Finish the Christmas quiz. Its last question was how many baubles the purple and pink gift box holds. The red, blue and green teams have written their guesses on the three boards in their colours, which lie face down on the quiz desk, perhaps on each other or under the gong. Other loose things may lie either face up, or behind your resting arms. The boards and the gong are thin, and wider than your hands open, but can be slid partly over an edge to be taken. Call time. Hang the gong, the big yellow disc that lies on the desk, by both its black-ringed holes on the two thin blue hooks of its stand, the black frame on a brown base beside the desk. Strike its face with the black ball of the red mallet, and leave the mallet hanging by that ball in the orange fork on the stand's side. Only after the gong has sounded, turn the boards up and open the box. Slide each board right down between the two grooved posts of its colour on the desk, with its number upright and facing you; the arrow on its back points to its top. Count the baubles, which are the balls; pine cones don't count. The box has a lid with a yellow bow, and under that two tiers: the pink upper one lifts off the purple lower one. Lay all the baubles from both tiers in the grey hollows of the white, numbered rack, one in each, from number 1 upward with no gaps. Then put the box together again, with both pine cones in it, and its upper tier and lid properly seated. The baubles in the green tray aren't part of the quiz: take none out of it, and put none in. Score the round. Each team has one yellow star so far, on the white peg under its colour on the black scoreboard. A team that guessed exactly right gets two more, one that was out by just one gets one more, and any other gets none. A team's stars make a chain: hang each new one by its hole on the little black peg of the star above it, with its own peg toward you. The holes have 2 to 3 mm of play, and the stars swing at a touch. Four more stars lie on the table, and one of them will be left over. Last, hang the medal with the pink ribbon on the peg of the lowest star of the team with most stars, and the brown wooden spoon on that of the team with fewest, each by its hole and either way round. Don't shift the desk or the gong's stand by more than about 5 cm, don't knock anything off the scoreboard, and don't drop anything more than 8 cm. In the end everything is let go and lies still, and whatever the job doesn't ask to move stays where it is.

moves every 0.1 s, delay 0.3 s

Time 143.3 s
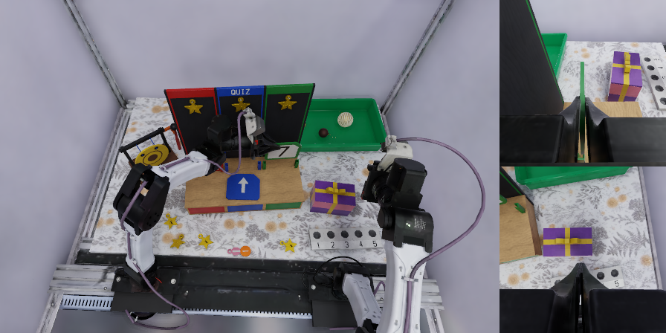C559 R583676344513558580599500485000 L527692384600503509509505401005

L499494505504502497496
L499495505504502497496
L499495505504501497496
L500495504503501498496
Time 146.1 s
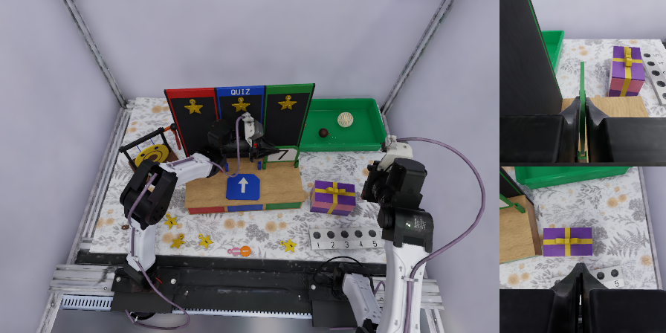C559 R583676344513558580599500485000 L527697385600500506506505400005

L500505500500500499496
L500509500
L500512500
L500512500501500499496
L500506500
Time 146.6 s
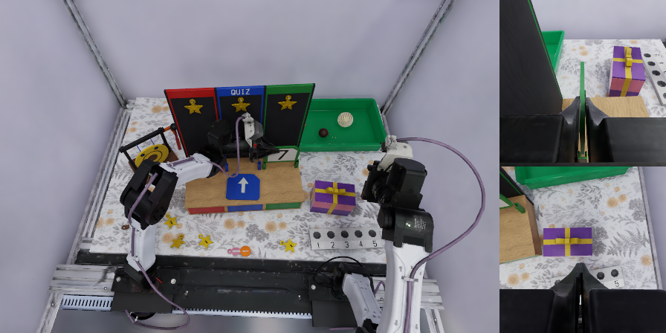C559 R583676344513558580599500485000 L527698385600500506506506400005

L500502500
hold
hold
hold
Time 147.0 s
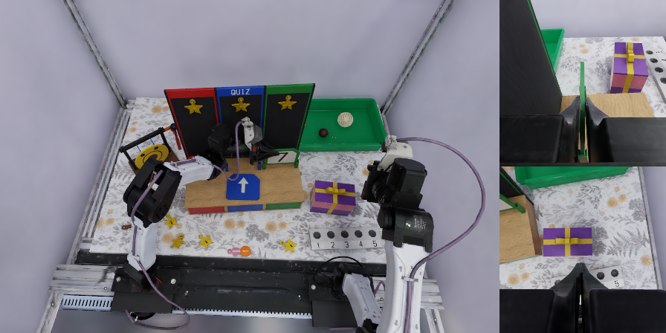C559 R583676344513558580599500485000 L527701385600499506506507400005

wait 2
L500508500
L500516500499500501496
L500515500
L500511500
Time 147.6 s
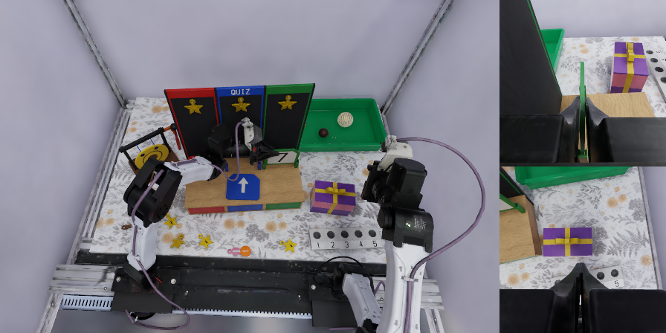C559 R583676344513558580599500485000 L527702385600499506506507400005

L500504500
L500502500
L500502500
L500502500
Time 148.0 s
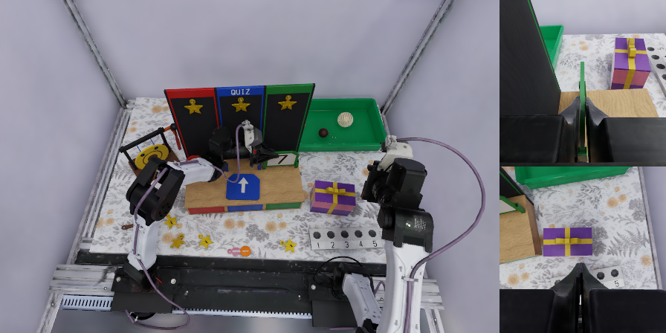C559 R583676344513558580599500485000 L527705385600499506506507400005

L500502500
L500502500
L500502500
L500502500
L500502500
L500502500
hold
L500502500499500500524
L500502500499500500524
L500501500499500500522
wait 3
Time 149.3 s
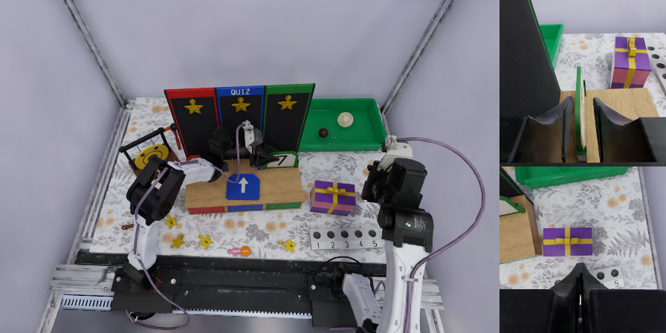C559 R583676344513558580599500485000 L527706386600500506506506400028

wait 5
L500488498
L500477498
L500464497
L500448496
L501438494504500498500
L501436491506500497500
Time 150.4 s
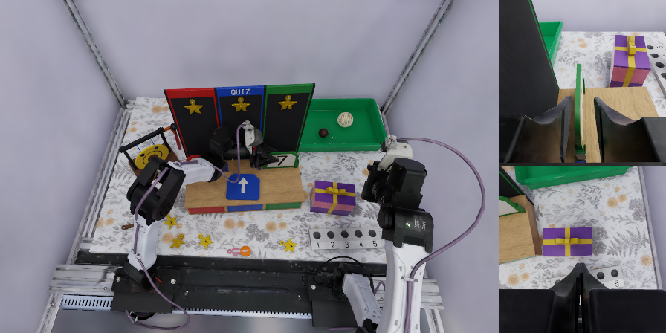C559 R583676344513558580599500485000 L527707385600501506506503400028

L500451479505500497500
L501467467503500498500
L503479464503499502500
L503486466503499506500
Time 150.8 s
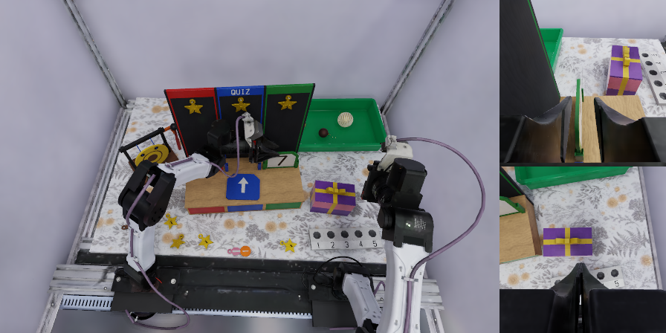C559 R583676344513558580599500485000 L526696384600501507507504400028

L501491481505497516494
L497499492508495525494
L490513500509494534489
L484521503511494540494
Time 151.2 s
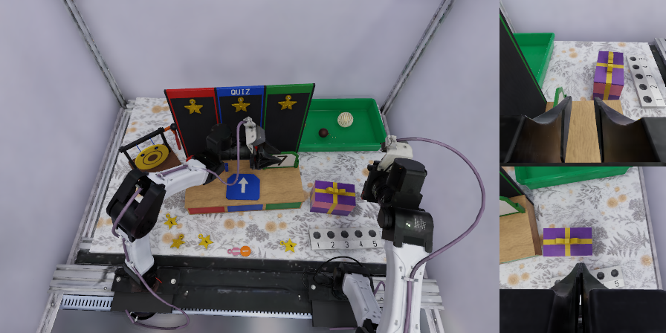C559 R583676344513558580599500485000 L527691374600504506506504400028

L471535503510494545490
L461544503510495548494
L451553506509495549492
L444559509509496550500
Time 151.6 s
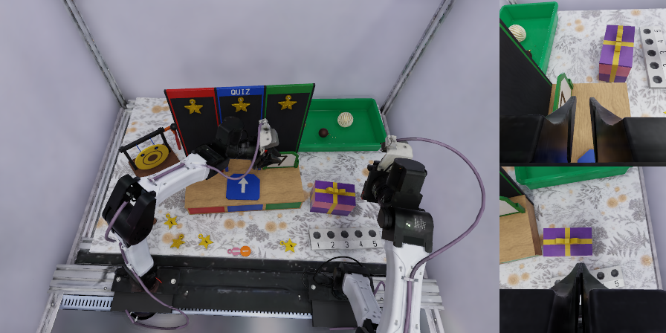C559 R583676344513558580599500485000 L527694375594531513510513401017

L444558511507497546500
L447549512506498540500
L460531512506500530495
L471516513506501521495
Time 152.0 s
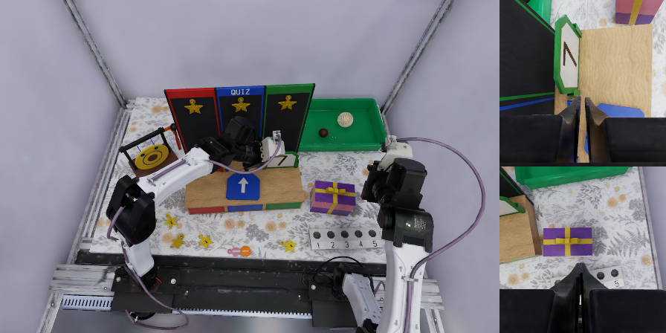C559 R583676344513558580599500485000 L515708377572565523508525404006

L485504511506502512500
L493497508505502506500
L499494506504502503500
L501493505503502501500
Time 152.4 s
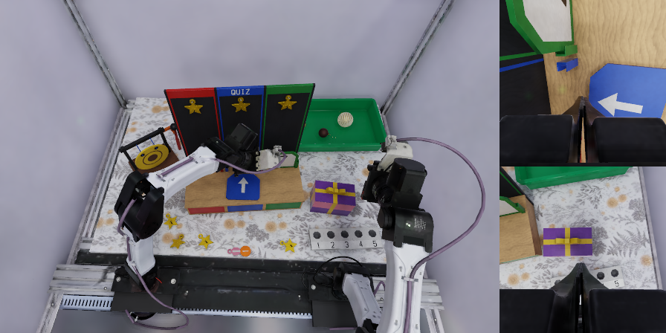C559 R583676344513558580599500485000 L503720379549583527502530405000

L502494504502502501500
L503493504502503500500
L503494503502502500500
L502497501
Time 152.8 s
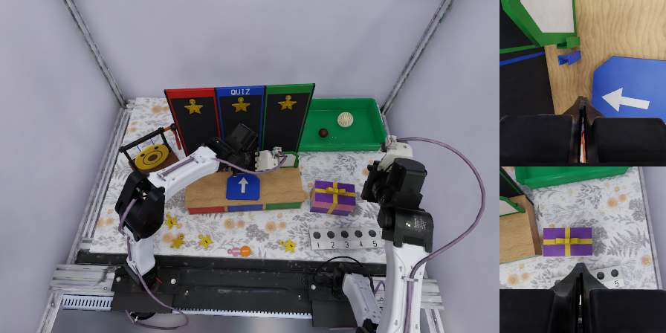C559 R583676344513558580599500485000 L501721380546584529501532405000

hold
hold
hold
hold
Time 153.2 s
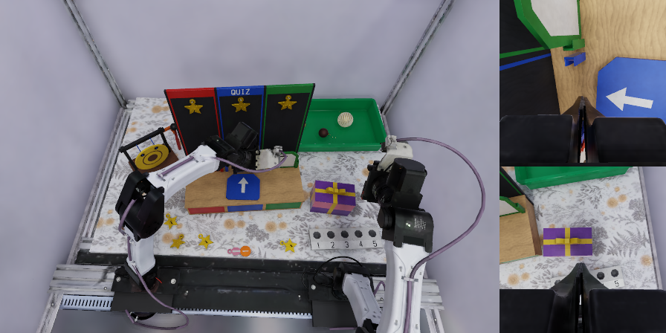C559 R583676344513558580599500485000 L502719381546584530499534406000

L499511503500500501500
L497521506
L497528506
L497532505
L496531503
L497527504
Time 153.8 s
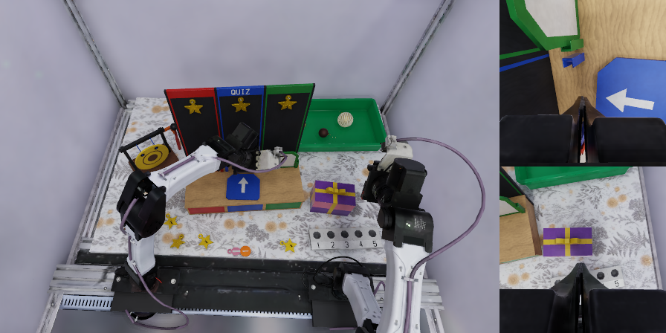C559 R583676344513558580599500485000 L502721382546584529498534406000

L498518504
L499511504
L497509502
L496509501
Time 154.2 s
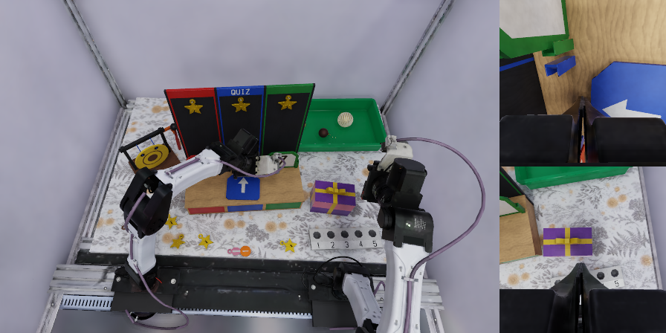C559 R583676344513558580599500485000 L502729382545585528497533406000

L495509500
L495509499
L495509499
L495509498
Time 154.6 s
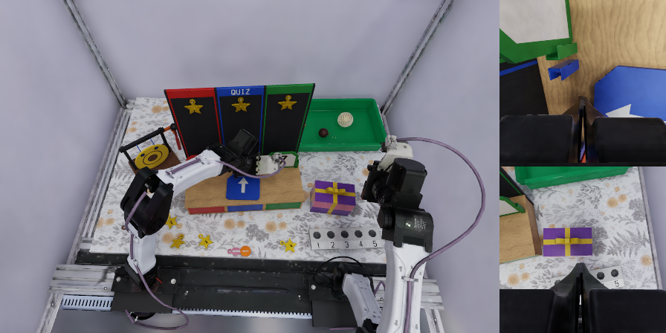C559 R583676344513558580599500485000 L503729383546584530498534406000

L494509497
L494509497
L494509497
L494509497498500502500
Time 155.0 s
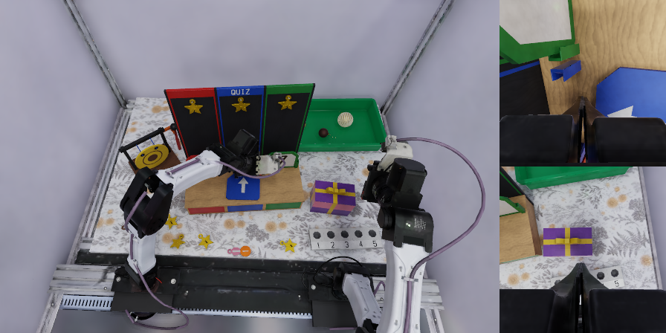C559 R583676344513558580599500485000 L503729383547583531498536407000

L494509497498500502500
L494508492498500502500
L494506487498499502500
L494506482498498502500
L493506476497497502500
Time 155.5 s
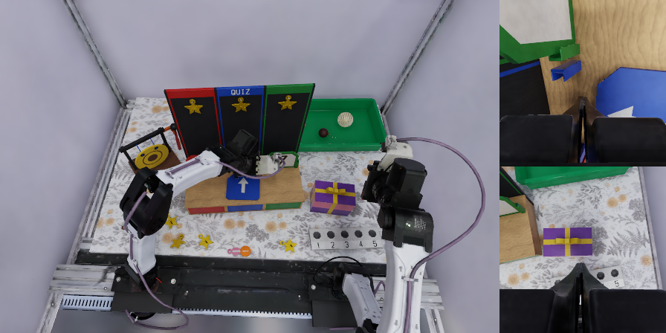C559 R583676344513558580599500485000 L503729383547583531498536407000

L492506472497496502500
L490507467495495503500
L491506464494494502500
L492506463493494502500
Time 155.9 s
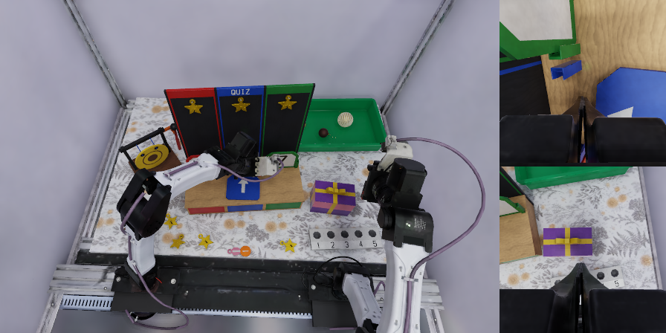C559 R583676344513558580599500485000 L503729383549580534499540408000

L492506464493494502500
L493506464493494501500
L494506469493495501500
L495506474493496501500
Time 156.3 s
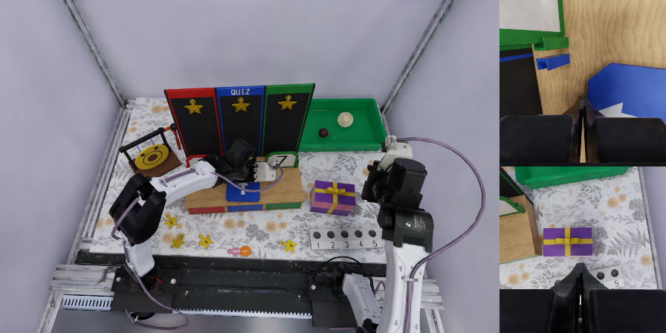C559 R583676344513558580599500485000 L501729378548579538503542409000

L495506479492497502500
L496506481492498502500
L496506481492499502500
L496506481492499502500
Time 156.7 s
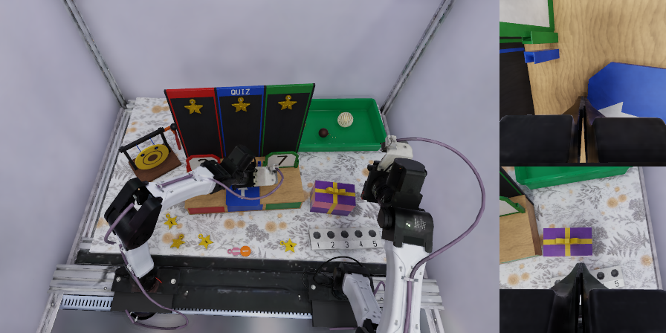C559 R583676344513558580599500485000 L500729375547579540506542410000

L496506481493499502500
L496505483494500502500
L496505486495501502500
L497505492496501502500
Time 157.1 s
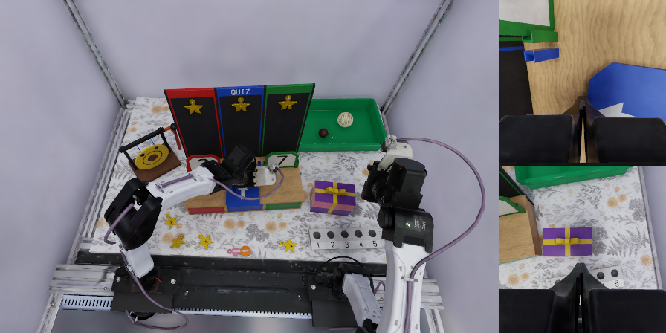C559 R583676344513558580599500485000 L500729374546579540508541409000

L497505496497501501500
L498505497
L498505497
L498505497
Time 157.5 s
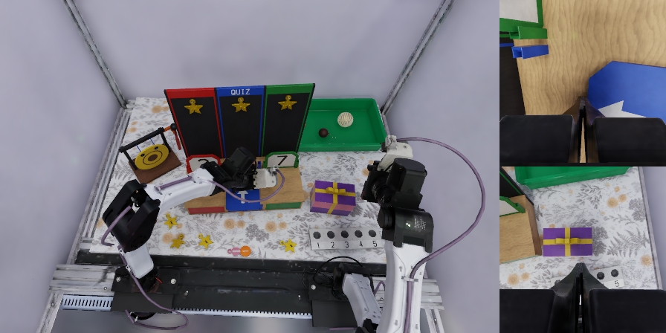C559 R583676344513558580599500485000 L500729371546581538508538408000

L498505497
L498504497
L498504497
L498504497
L498504497
L498504497
L498504497
R493504499503495497514 L500498506502500499500
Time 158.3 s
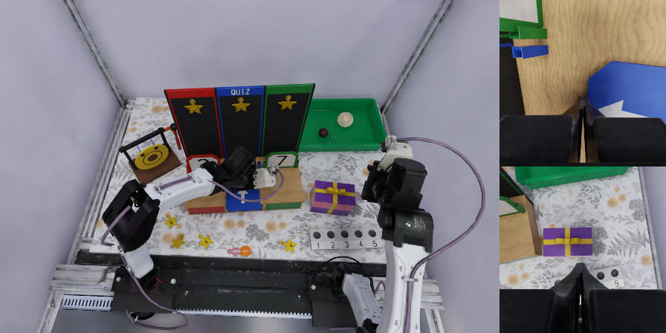C559 R583676344513558580599500485000 L500729371546581537508538408000

R487507499506490494506 L501492515505498496500
R476514499511481488507 L502483519507498494500
R468513499517474483500 L505473521510498491500
R464513501521470480505 L507456524514497488500
R466511504523470478500 L507441527518496486500
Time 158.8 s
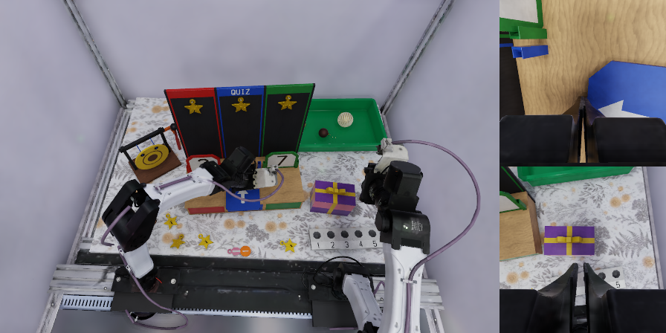C559 R581679344509557582599498490006 L500729371547581537508537408000

R467508506525471478507 L506432526518490484514
R467509508525471477505 L507425526518484482507
R466509506526471477507 L502419522515473480511
R466507506527471478500 L498416518512464479500
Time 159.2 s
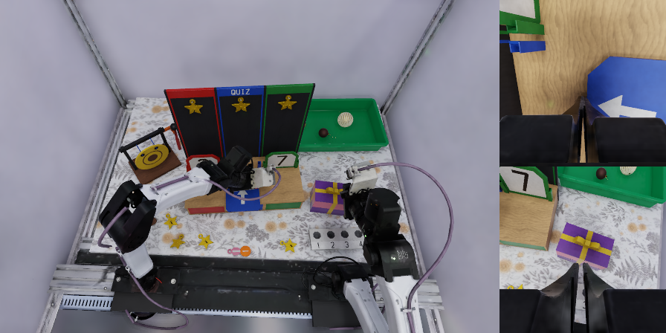C559 R568686341489543590596481521008 L499727370548580535509535407000

R465506505528471479507 L494411516509456478512
R463506504528470479505 L495405514509452476508
R459506502528468479507 L493402513509450475514
R456506500527466479500 L489405511508448475509
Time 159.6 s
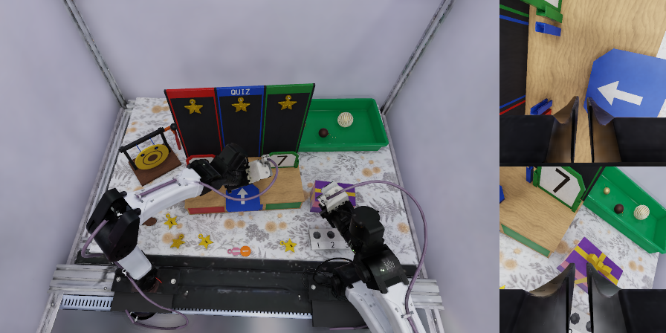C559 R557694342468530590579457543016 L495718367547578541528530409012

R455506499527465480506 L485409509507448476514
R454506497528464480500 L484412507507447476508
R453508496527463480507 L484419507508451478511
R451510494527462480505 L485426507508455480506
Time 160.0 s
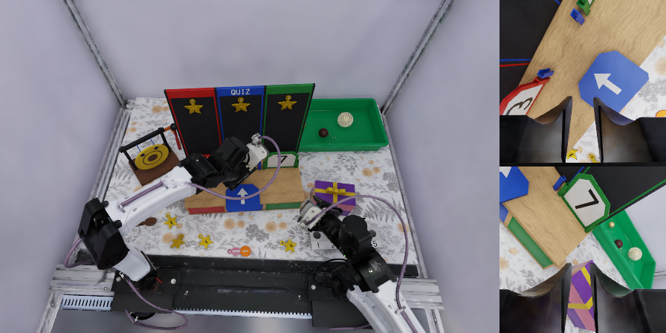C559 R547701343447523582552433552023 L493702363537577552565519426028

R451510493527461481507 L488439511510463483507
R451510492528461481500 L491449515511470486500
R451509491529461482507 L496462520512478490500
R452508490529460483500 L501467523514485492500
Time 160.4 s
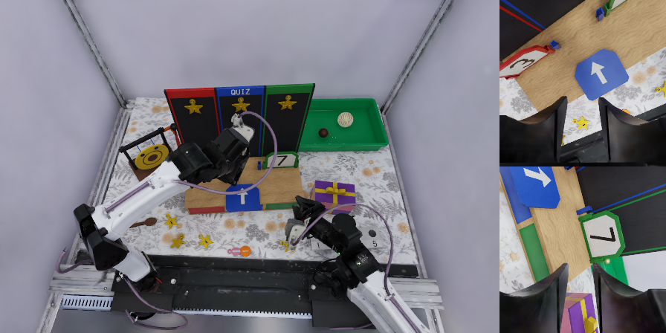C559 R535708343428524565518416551031 L488686359524577559590506456040

R457505490527464486505 L505468526516489492500
R462501491526467488500 L507467527518492492500
R468490494523473493500 L509465529519493492500
R473482497521478497500 L509465529519493492500
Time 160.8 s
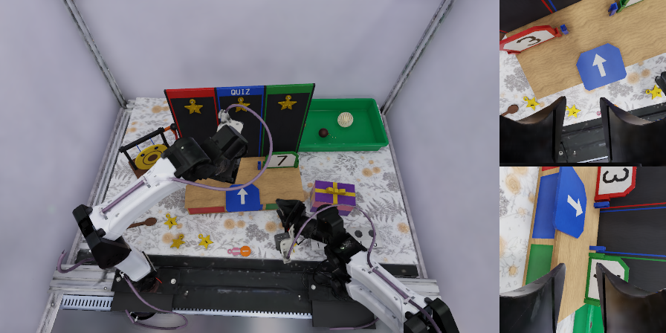C559 R522718342415533541482409538038 L485683356516580557596502471042

R481483498515485500500 L509466528519494492500
R487487497509490501500 L509472526516495493500
R491489497505493502500 L508480521513496495500
R493489498504495502500 L506484516510497496500
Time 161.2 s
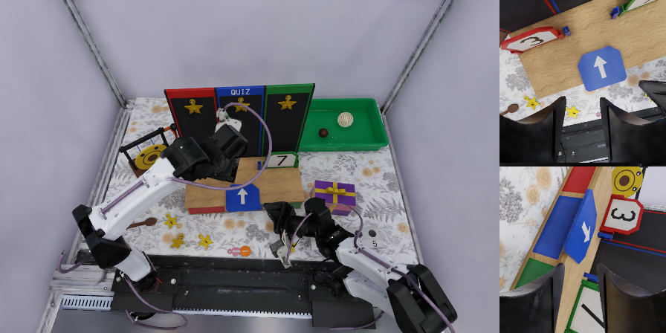C559 R514721341412539526464408516040 L485680358516577562597501474042

R493489498503496502500 L506489512507498496500
R494490499502496502500 L505494508504499497500
R494491499501497502500 L504497504
R496494499 L502500501
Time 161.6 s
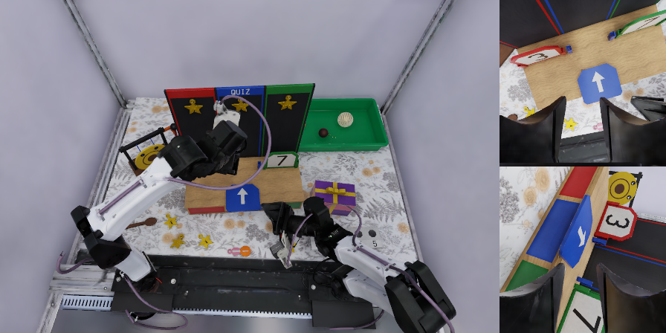C559 R514721341411538524463408512040 L486676362516571568597501477042

hold
R500502499 L500502499
R501502499 L499502498
R501502500 L499502498
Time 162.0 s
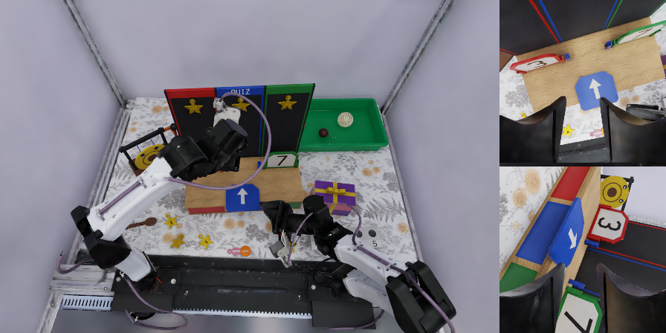C559 R512718341410536523465407509040 L487674363517568571598499478042

R501502500 L499502498
R501502500 L499502498
R501502500 L499502498
R501502500 L499502498
L499502498
L500502498
R501510502500500500500 L500502498
R501518503500498500500 L500502498
R498524505
R497526504501497501500
R492517505503498502500
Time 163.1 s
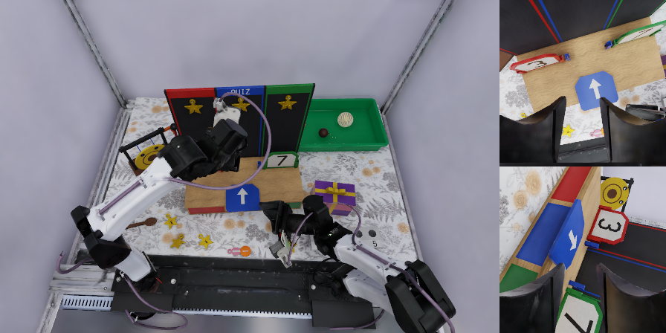C559 R511719341409537521465407510040 L487674363517569571598499478042

R487508506505498503500
R483500507506499503500
R481499507506500503500
R480498510505501502500
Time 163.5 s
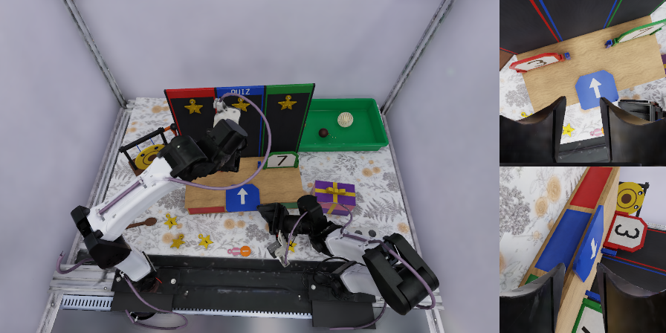C559 R510728342410539518463408513040 L487675363517569570597499478042

R480497514505503503500
R482495516505504503500
R484496515504504503500
R490494512504504502500
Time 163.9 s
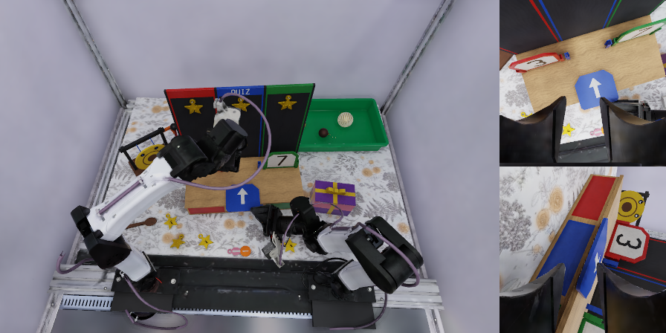C559 R505731342409539515462408510040 L487675363517569570597499478042

R494492511504504502500
R498492508504503502500
R499493507503503501500
R499494507502503501500
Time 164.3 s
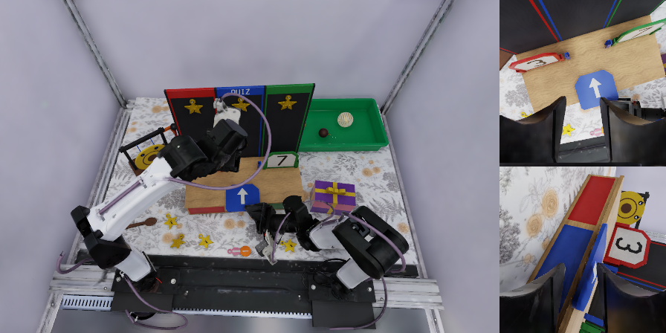C559 R500732344409538516463407509040 L487675363517569570597499478042

R499495506502503501500
R500495505502502501500
R500497503
R500498502
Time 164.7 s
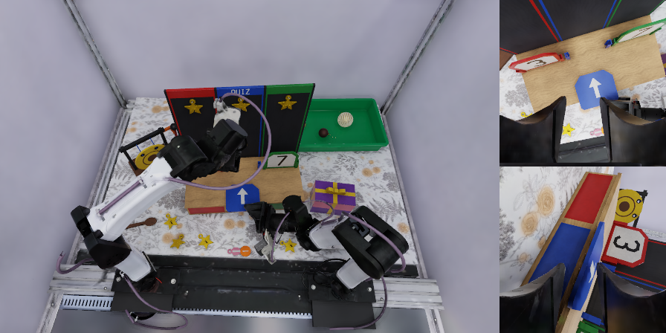C559 R500731345409537518464407509040 L487675363517569570597499478042

R500498501
hold
hold
hold
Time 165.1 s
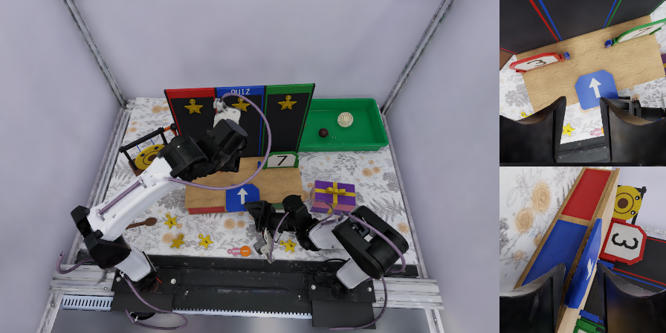C559 R500731346409536519464407508040 L487675363517569570597499478042

R499493500500500500494
R498487501500500500494
R497482501500500500487
R497482499499500500491
R498487497498500498488
R499492496497500497493
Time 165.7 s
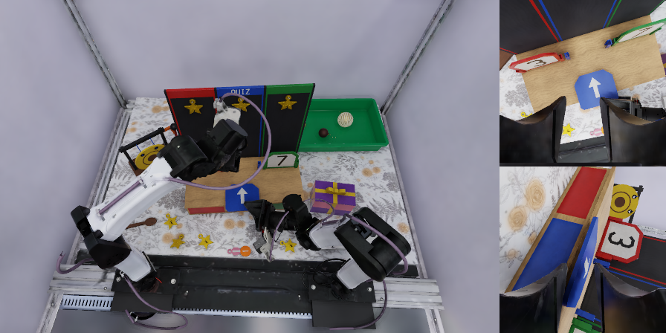C559 R499728347408535520466406506033 L487675363517569570597499478042

R500498497496500497475
R501503497496500497479
R502507497497500497488
R502506497498500498500
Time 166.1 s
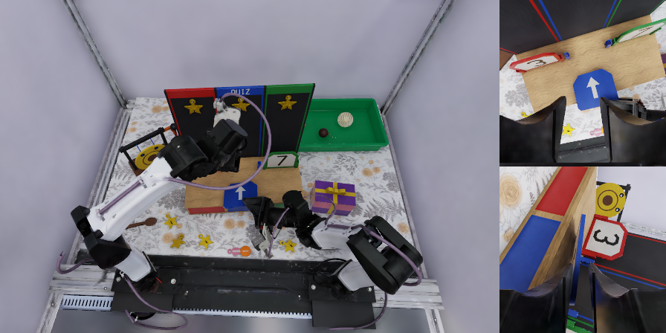C559 R498721347408533521467406504016 L487675363517569570597499478042

R501503498
R501502498
R500492498
R500480498
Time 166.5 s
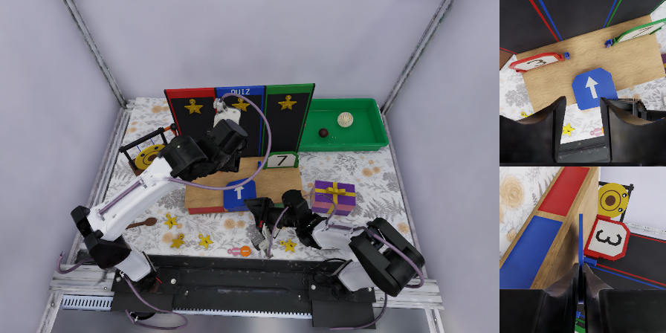C559 R498722347408535520466406507005 L487675363517569570597499478042

R499467499501500498496
R498458501502501497496
R497468502504505490496
R497484502506508483496
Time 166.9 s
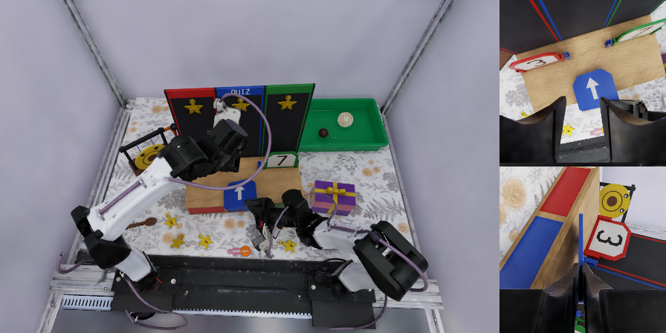C559 R498719347409536520465407507005 L487675363517569570597499478042

R497499504509512475496
R500506508512515470496
R502505513515518468496
R503505516517519467496
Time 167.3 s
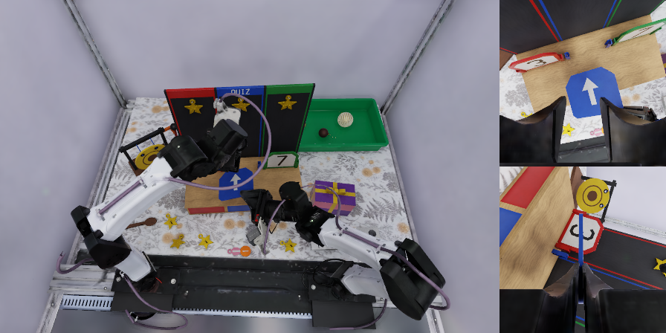C559 R495705347411538525462408502005 L487675363517569570597499478042

R505509518517520466496
R507510518518520466496
R508509519519520466496
R508507518520520467496
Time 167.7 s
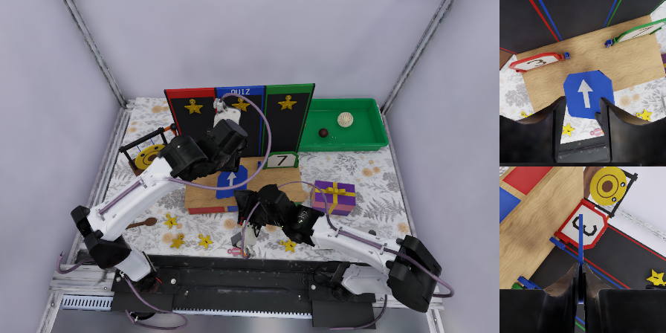C559 R491702347426555539440420498005 L487675363517569570597499478042

R507507518520520467496
R508506518521520467496
R509507517521520467496
R510507516521520468496
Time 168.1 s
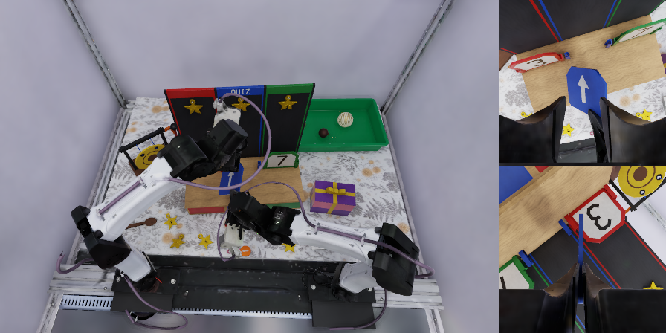C559 R488704349451566557419441498005 L487675363517569570597499478042

R510508515522520468496
R510508514522520467496
R511509513521519469496
R513508511520518470496
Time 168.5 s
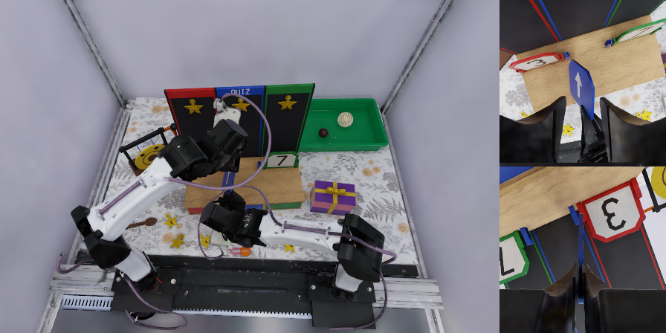C559 R485707352479566572406466504005 L487675363517569570597499478042

R515505508518514475495
R516501506516511478495
R515496504512507483495
R513492504510505488495
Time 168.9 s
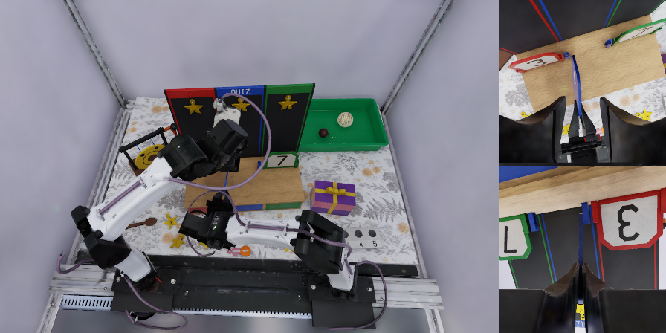C559 R483713355509556582402491517005 L487675363517569570597499478042

R511491503508503490495
R510493503507502491495
R508494502506501491496
R507495502506501492495
